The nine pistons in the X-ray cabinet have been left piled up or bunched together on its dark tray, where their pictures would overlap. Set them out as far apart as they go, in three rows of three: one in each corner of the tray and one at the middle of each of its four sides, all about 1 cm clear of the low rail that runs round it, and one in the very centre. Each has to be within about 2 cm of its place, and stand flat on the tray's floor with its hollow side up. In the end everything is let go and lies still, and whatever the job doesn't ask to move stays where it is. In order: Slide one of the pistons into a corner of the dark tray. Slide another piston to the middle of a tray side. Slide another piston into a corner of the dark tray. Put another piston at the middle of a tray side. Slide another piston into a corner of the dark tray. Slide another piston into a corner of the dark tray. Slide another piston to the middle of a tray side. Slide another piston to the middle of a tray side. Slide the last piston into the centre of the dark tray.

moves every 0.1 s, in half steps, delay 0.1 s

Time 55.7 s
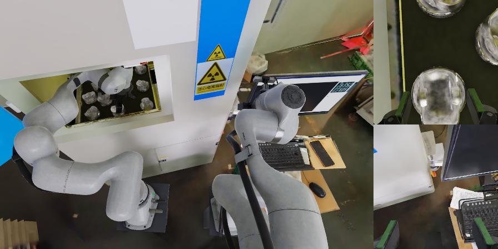C561 R577686377501588547600500498086e557640229 L400751417465593488476503597069e373665319

L501506504
L499506504
L497504503
L497504503
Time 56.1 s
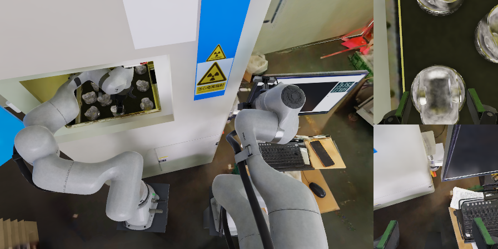C561 R577686377501588547600500498086e557640229 L400752417465593489477503597069e373665320

L499482504
L499462502
L485448501501508503500
L473442499500516506500
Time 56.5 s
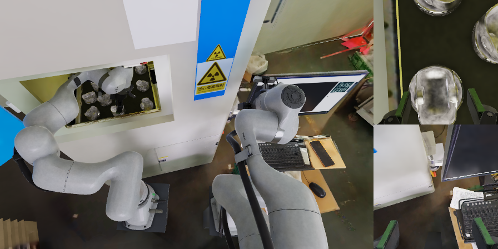C561 R577686377501588547600500498086e557640229 L400750419465593490477502597069e372666319

L443452495501536515460
L412464492500552523460
L393472485502566530460
L390478482504574531467
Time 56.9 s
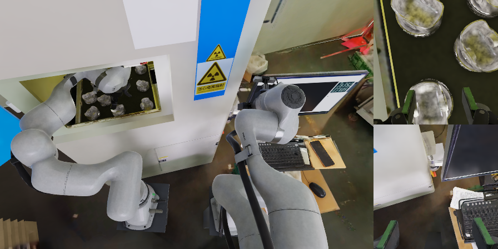C561 R577686377501588547600500498086e557640229 L392745421458591497493500600054e372665315

L392480481504576531476
L395480480504578531485
L414488480501568528494
L432498482500558525500e509478401
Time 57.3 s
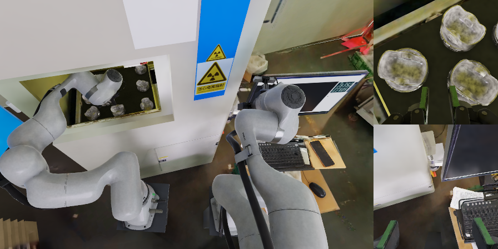C561 R577686377501588547600500498086e557640229 L372742421447582520532498595025e369665298

L464512483498540518500e511478440
L488520487496526511500
L503516491495516507500
L507510492496510505500
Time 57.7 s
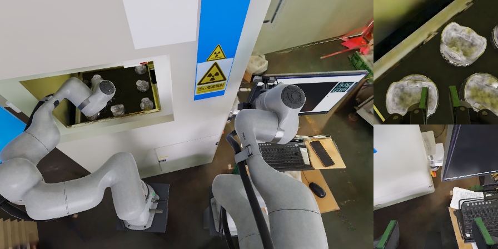C561 R577686377501588547600500498086e557640229 L367744420446580528546500589026e369666290

L505504493498508506500
L503502492498506506500
L503502492498506506500
L503502491497504503500
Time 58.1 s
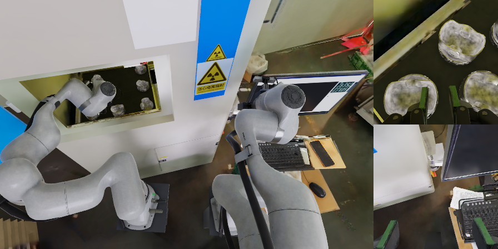C561 R577686377501588547600500498086e557640229 L367745420446579529547500588026e369666290

L503500491
L503500492
L503500492
L501500492
